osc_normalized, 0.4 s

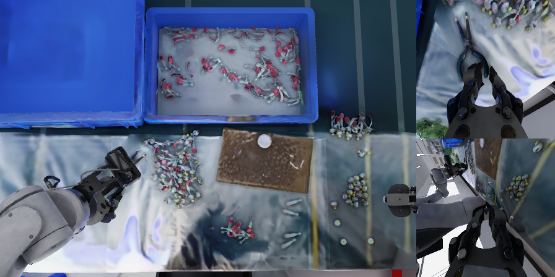R 249 -333 113, -1 87 -49, 0 -49 -87, 10. L 257 197 13, 21 -27 -94, -80 -60 -1, 11. Camera 236 2 898, 16 0 -99, 1 -100 0

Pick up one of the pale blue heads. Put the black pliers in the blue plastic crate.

[0.000, 0.000, 0.000, 0.000, 0.000, 0.000, 1.00, 0.017, 0.011, 0.351, -0.004, 0.005, -0.002, 1.00]
